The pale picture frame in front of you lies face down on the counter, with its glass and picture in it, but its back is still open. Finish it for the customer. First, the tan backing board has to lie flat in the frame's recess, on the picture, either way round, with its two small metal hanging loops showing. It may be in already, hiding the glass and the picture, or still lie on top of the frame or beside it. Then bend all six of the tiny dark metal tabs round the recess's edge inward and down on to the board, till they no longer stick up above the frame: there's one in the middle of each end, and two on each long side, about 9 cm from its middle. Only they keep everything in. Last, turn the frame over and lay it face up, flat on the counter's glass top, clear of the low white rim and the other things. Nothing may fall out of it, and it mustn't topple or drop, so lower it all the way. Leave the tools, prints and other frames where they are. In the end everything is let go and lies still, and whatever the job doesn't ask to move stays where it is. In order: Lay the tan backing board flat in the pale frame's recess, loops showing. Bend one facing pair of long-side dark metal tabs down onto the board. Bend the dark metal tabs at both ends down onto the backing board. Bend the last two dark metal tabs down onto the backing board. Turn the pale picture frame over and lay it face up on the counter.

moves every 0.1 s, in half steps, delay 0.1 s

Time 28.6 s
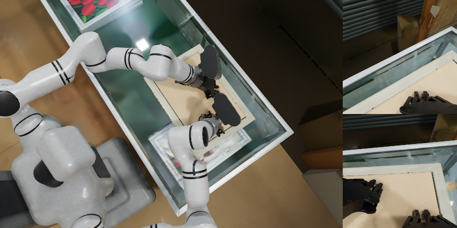C577 R545721294535589529554506416015e520657219 L546721324557582504506500400015e448669333

R502504496
R502504496
R502504496
R502504496
R502504496
R502504496
R502504496
R502504496
R502504496
R502504496
R502504496
R502506496500500500514 L502500500502500498514
R502510496500500500512 L502502500502500498512
R502508496498502500509 L502500498500500500509
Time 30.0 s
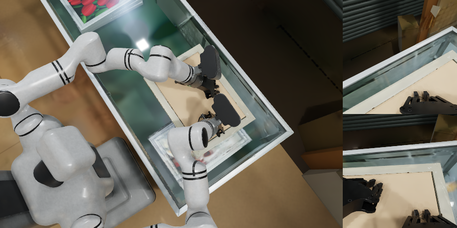C577 R545721294535589529554506416020e520658219 L546721325558581505507502400020e448669333

R498504500 L499500488
R496496500 L499494488
R496490502 L499490486
R498482504 L501480490
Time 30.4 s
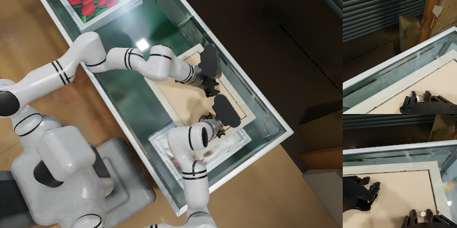C577 R545721293536589527554505416025e520657219 L545721326557582506507502400025e448668333

R498476504 L503472490
R471476520506490498500 L502470500500502494500
R447478536508480495500 L501474508499500492500
R445484536506478496500 L499480510498498494500
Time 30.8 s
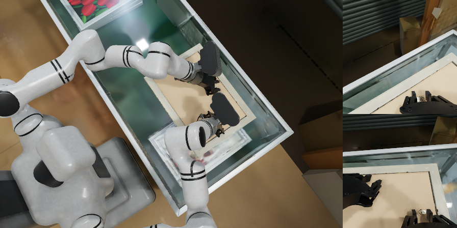C577 R542716294536588530557505418025e520655219 L545717327558581507507503400025e448667334

R443490536506478496500 L499484514497500492500
R433496541508476495500 L499488518497500490500
R439498539508478495500 L499492520497498492500
R439500537506478496500 L499492518497500492500
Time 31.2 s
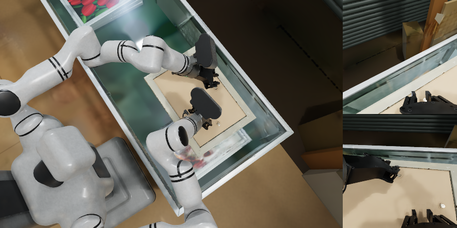C577 R530714302534585539570505429025e519655222 L544714333562578508510503401025e444669338

R433500541506476494500 L499492518497500490500
R435500539506478496500 L499494518497498492500
R435500539508478495500e492520523 L499494518497498492500
R431500539508476495500e490522525 L501492518499500490500
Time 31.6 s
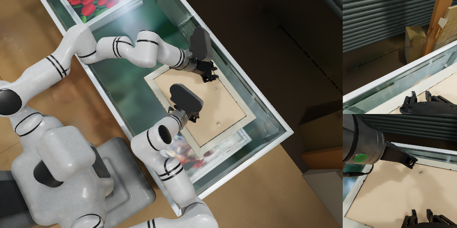C577 R520714307533583546578503438025e518656225 L544714338565575509511502401025e441671341

R434502535506478498500 L499496518499500492500
R437502537506478496500 L499496518497500492500
R433502537506476496500 L501496518497500490500
R434504535506478498500 L499498516497498490500
